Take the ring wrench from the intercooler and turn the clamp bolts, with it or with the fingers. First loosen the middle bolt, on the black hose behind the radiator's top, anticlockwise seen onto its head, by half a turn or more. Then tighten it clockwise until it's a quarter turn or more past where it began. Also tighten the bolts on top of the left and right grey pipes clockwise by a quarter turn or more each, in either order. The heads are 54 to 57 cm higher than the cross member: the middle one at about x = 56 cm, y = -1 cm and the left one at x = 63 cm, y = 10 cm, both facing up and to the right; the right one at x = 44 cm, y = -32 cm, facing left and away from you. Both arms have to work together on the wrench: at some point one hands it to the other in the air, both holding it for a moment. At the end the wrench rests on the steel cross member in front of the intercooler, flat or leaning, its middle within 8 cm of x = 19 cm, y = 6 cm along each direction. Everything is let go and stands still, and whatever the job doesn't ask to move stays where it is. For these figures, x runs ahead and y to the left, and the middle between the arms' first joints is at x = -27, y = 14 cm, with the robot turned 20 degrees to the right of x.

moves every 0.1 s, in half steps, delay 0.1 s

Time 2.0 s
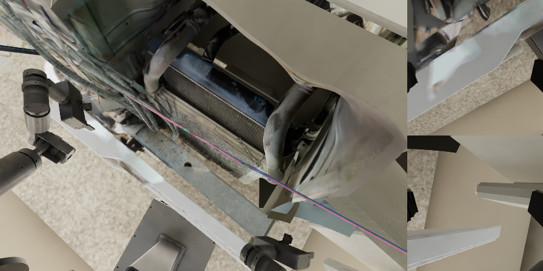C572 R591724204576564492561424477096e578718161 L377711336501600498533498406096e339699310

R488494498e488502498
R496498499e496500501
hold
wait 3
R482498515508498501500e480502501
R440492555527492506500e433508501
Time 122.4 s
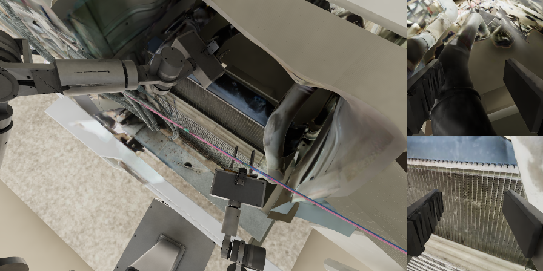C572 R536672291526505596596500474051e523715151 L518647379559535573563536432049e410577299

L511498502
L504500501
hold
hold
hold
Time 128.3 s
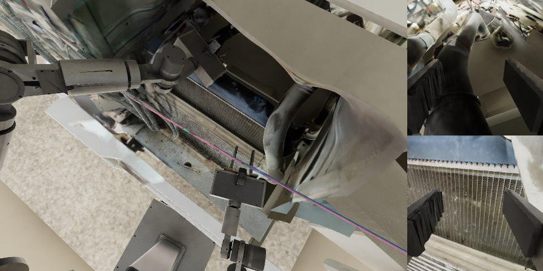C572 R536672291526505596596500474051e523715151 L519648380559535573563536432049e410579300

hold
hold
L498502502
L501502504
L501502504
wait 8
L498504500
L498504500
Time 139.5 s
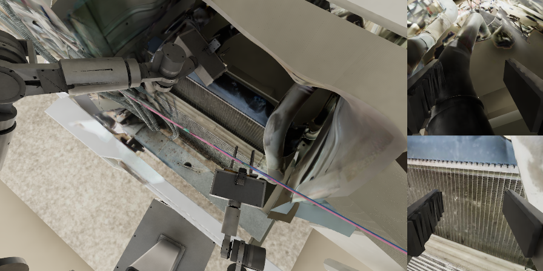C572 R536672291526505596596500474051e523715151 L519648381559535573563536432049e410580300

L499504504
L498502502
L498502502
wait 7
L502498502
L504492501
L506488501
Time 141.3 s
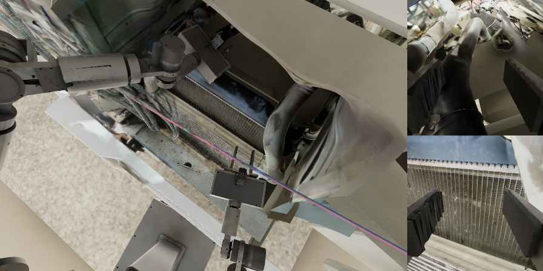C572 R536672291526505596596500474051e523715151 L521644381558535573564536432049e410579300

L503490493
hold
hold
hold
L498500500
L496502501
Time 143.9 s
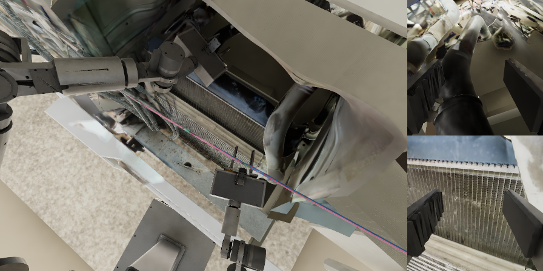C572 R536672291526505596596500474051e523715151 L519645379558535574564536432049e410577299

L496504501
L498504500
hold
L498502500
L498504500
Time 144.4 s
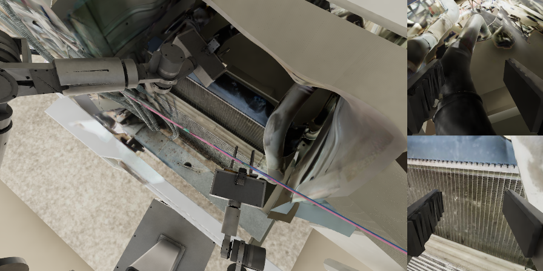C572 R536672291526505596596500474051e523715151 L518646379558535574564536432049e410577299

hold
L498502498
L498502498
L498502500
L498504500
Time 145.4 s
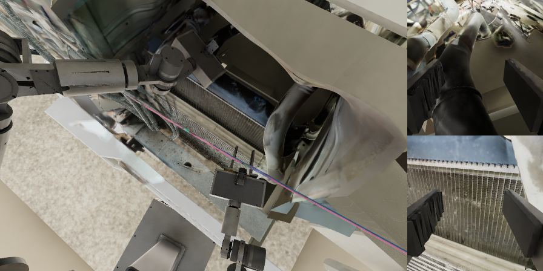C572 R536672291526505596596500474051e523715151 L518647379558535574564536432049e410577299

hold
L500500500
L502498500
L504498499
hold
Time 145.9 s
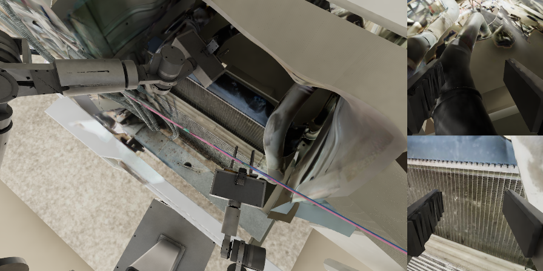C572 R536672291526505596596500474051e523715151 L518647379558535574564536432049e410577299

hold
hold
L500502498
L498504498
hold
L498502500
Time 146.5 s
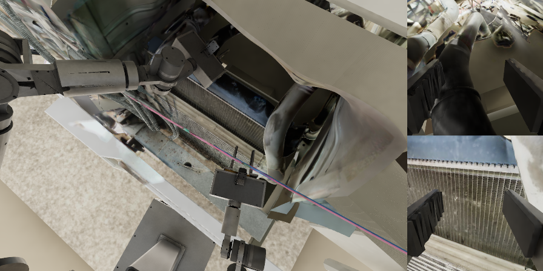C572 R536672291526505596596500474051e523715151 L518647379558535574564536432049e410577299

hold
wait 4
L500502500
L498502500
L498502500
hold
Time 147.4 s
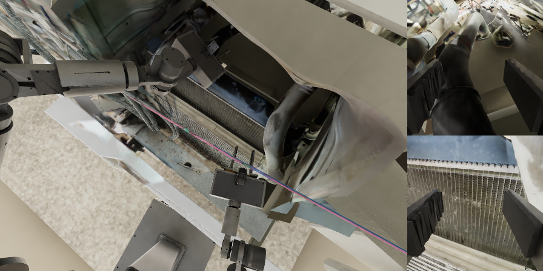C572 R536672291526505596596500474051e523715151 L518647379558535574564536432049e410577299

hold
hold
hold
hold
L498504500
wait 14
L498504500
hold
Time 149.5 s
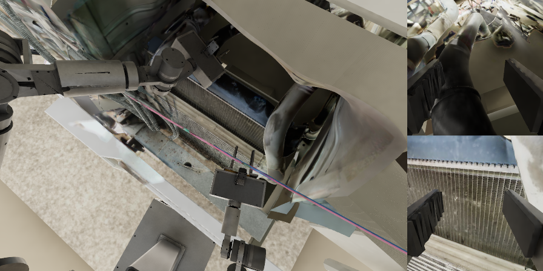C572 R536672291526505596596500474051e523715151 L518647379558535574564537432049e410577299

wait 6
L498504502
L500504502
L500504502
L499504504
L500500500
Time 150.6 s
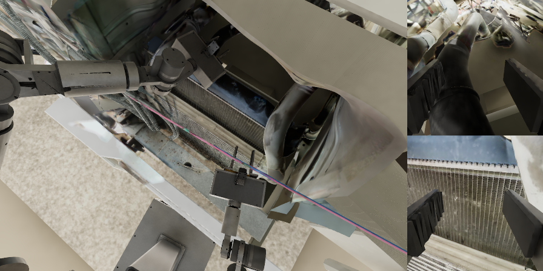C572 R536672291526505596596500474051e523715151 L518647379558535573564536432049e410577299

L500500500
L500500502
L502498500
hold
hold
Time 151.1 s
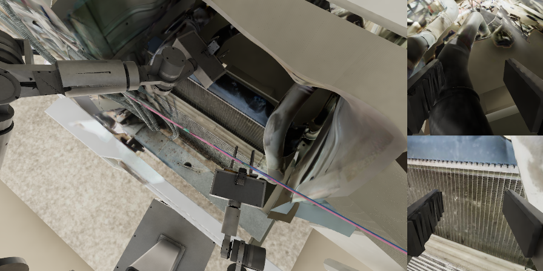C572 R536672291526505596596500474051e523715151 L518647379558535574564536432049e410578299

hold
L502496500
L506490501
L506486497
L503484493
L498478486500500500540
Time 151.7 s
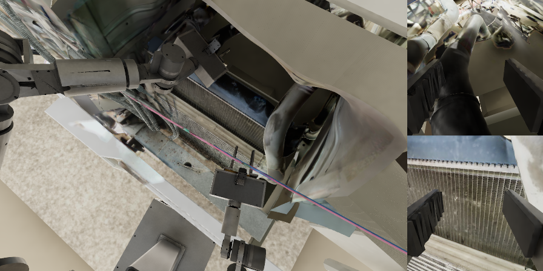C572 R536672291526505596596500474051e523715151 L519645379558535574564536432049e410577299

L490474479500500500540
L494484487500502500521
L500496498500500500507
hold
hold
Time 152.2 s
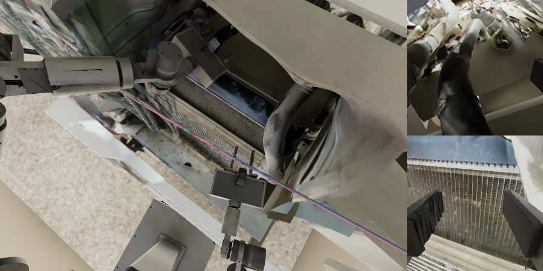C572 R536672291526505596596500474051e523715151 L518642376558535574564536432096e409573297

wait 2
L497496505502498502500e502500498
L487486520507490505500e507500491
L475474535510482509500e513502484
L468468540510478512500e519502479
L463464536509474517500e522504474
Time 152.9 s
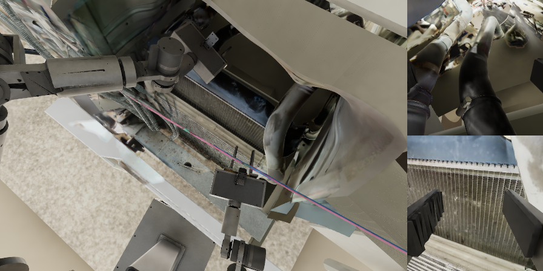C572 R536672291526505596596500474051e523715151 L514638381548534581568543441096e411574295

L464466526507474519500e524506472
L468472513503478518500e522506472
L476480500499484516500e518504477
L483484495498488514500e515504481
L493490495497494509500e508504488
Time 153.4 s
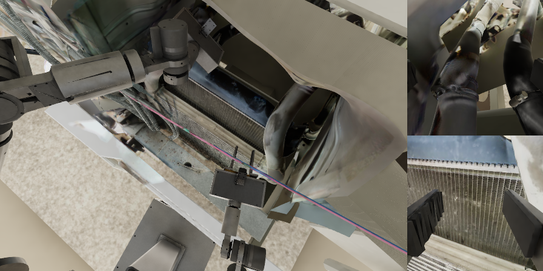C572 R536672291526505596596500474051e523715151 L505631386526537589570556456096e416575288

L498496498e503502495
L500500500
hold
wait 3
L498500500502500498500e500500498
L497498505503498495500e502500498
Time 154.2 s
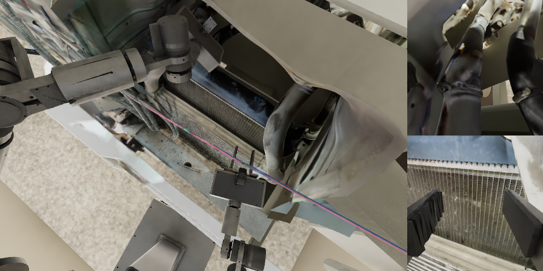C572 R536672291526505596596500474051e523715151 L504630385522539590570558458096e417575287

L496496511503496493500e502502500
L492498515504496489500e502502500
L489498520508496485500e500500500
L489498522507496483500e502500500
L489498522507496481500e502502500
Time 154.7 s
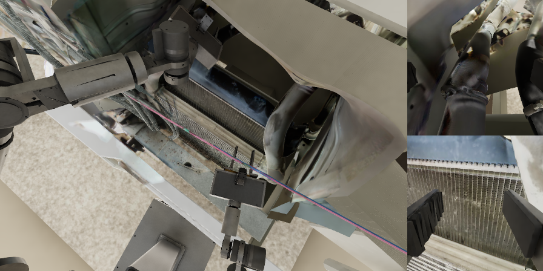C572 R536672291526505596596500474051e523715151 L502629389522532592577552463096e417576287

L487498522509498480500e502502500
L489500522507500479500e502502498
L489500522505500479500e502502500
L491502520505500479500e502504500
L493506517504502477500e504504499
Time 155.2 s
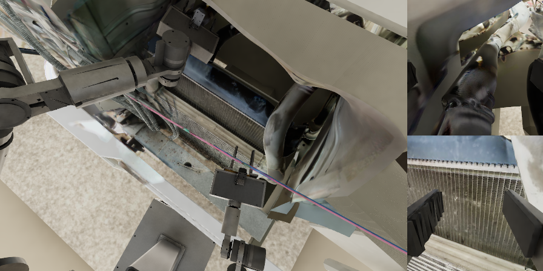C572 R536672291526505596596500474051e523715151 L500628396526521594587538467096e418576286

L492510515503504479500e502502500
L492510512499504482500e502500500
L494512511497506482500e502500498
L493512509497506484500e502500500
L493512507498504486500e500502500
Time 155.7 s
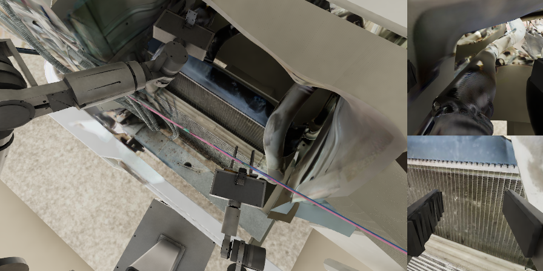C572 R536672291526505596596500474051e523715151 L498630399533516593591522464096e418577286

L495512505496504488500e502502500
L496512503496502490500e502500500
L496508503497502492500e500502500
L498508500e500500500
Le500500500
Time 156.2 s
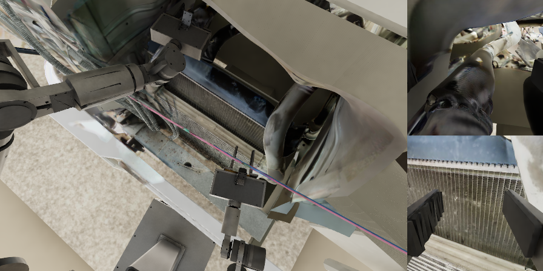C572 R536672291526505596596500474051e523715151 L497633401537515592591512461096e419577286

hold
hold
hold
hold
hold
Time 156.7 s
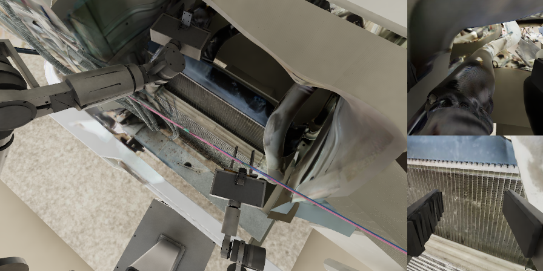C572 R536672291526505596596500474051e523715151 L497633401537515592591511461096e419577286

L505510503e505512503
L515532506502502498500e514532510
L519538503e516536510
L508522501e507518505
hold
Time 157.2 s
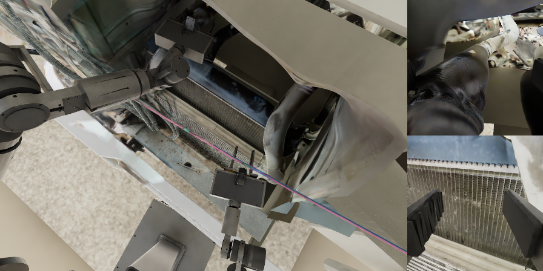C572 R536672291526505596596500474051e523715151 L500638401538513591591511460096e421582287

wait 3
L500504500e500502500
L500506500e502502500
L500506500e502502500
L498506500e500502500
L498506500
L500504498
L500504498
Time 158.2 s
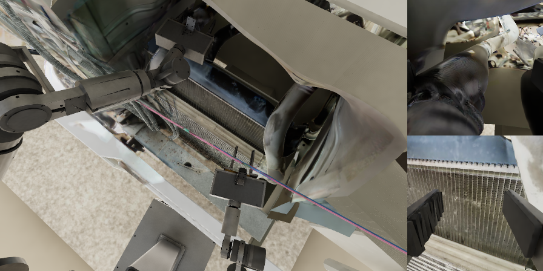C572 R536672291526505596596500474051e523715151 L500638401539513591591512460096e421582287

L500504500
L498504500
L498504500
L500504500
L500504500
L498506500e500500500
L498506498e500502502
L500506498e500500502
L500506500e500502502
L498506500
L498506500
L500504500
L498504500
L498506500
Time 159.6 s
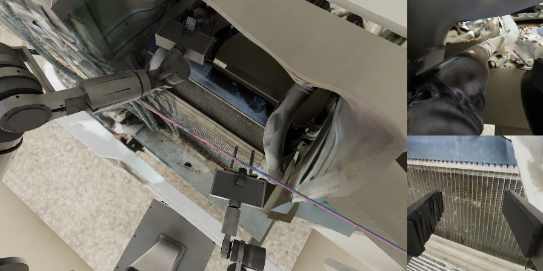C572 R536672291526505596596500474051e523715151 L500638401539513591591512460096e421583288

L500506500
L500506500
L498506498
L498506498
L498504500
L498504500
L500506502e502502500
L501506506e502506502
L501506506e502506502
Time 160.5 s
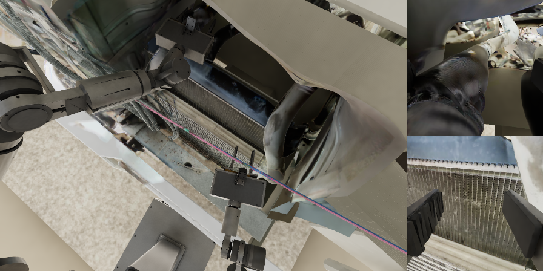C572 R536672291526505596596500474051e523715151 L500638402539513591591512460096e421583288

L498506502e502504502
L495514505
L498506502
L495516505
L495514505e501506504
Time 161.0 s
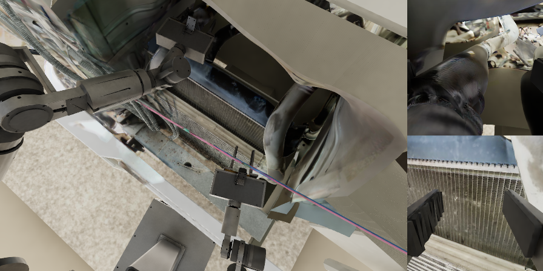C572 R536672291526505596596500474051e523715151 L500638402539513591591512460095e421583288

L496508503
L493516505
L498506500
L498504500
hold
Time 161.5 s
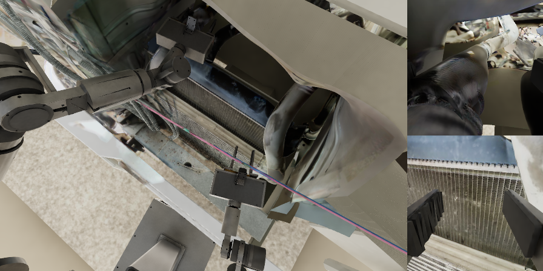C572 R536672291526505596596500474051e523715151 L500638402539513591591512460095e421583288

L498504500
L498504500
L498504500
L498506502e502504500
L499508506e504508501
L499508508e504508501
L498516511e505512503
